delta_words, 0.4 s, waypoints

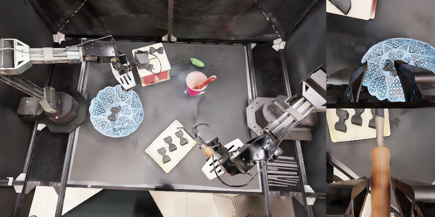R 188 761 77, -5 99 15, 78 -5 62, 29. L -158 819 398, -2 100 -1, 47 0 -88, 47. Camera 964, 0 94 33, 100 0 0

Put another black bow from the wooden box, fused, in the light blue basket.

R right 0 tipaway 0 close 29 L right 70 up 6 away 62 cw 34 tipright 1 open 3
